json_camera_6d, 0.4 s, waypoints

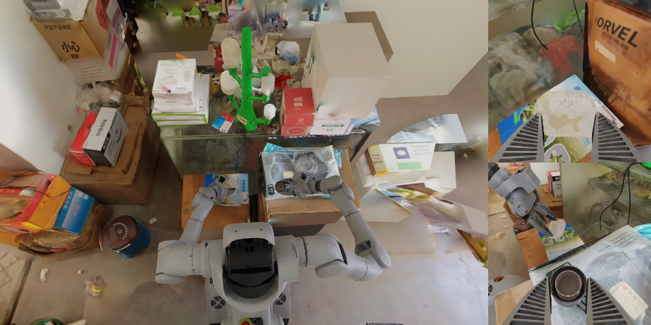R 198 128 1480, -63 7 77, 44 -78 44, 56. L -92 135 1640, 30 -8 95, 82 53 -22, 79. Camera 1303, -1 -47 -88
{"right": {"position": [0.198, 0.128, 1.480], "rotation": [-0.636, -0.619, -0.461, 0.443, -0.782, 0.439], "gripper": 0.056}, "left": {"position": [-0.092, 0.135, 1.640], "rotation": [0.486, -0.843, -0.229, 0.820, 0.531, -0.215], "gripper": 0.079}}

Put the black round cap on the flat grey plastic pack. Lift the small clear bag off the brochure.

{"right": {"position": [0.189, 0.095, 1.497], "rotation": [-0.672, -0.535, -0.512, 0.325, -0.834, 0.445], "gripper": 0.050}, "left": {"position": [-0.082, 0.120, 1.597], "rotation": [0.598, -0.754, -0.271, 0.723, 0.654, -0.224], "gripper": 0.074}}
